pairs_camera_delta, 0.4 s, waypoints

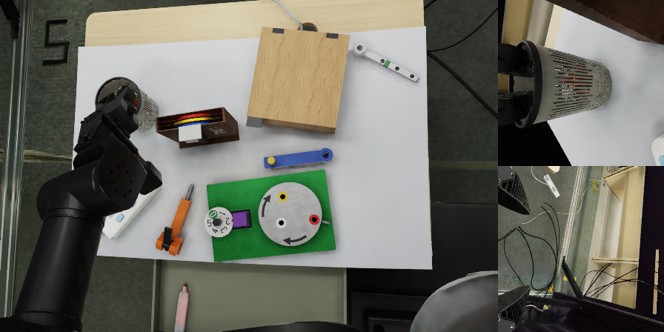R 664 -262 597, -10 -73 68, 96 -26 -13, 92. L -274 -150 843, -20 -53 83, -87 48 10, 16. Camera 865, -17 -10 -98

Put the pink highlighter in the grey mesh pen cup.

L: position x=+1 y=+17 z=-53 rotation rx=-0.9 ry=+0.0 rz=+0.8 grip=+1
